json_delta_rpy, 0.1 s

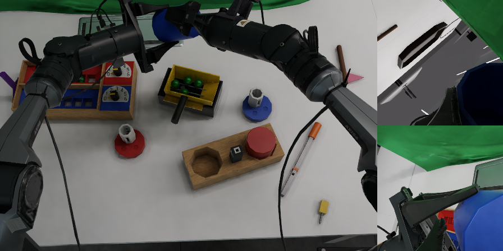R 450 20 285, 60 70 -39, 21 -60 -77, 87. L 465 63 258, 51 -82 -27, 70 20 69, 64. Camera -13 15 858, 39 2 -92, -4 -100 -4

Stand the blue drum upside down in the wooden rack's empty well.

{"right": {"grip": 0.52}, "left": {"grip": 0.52}}
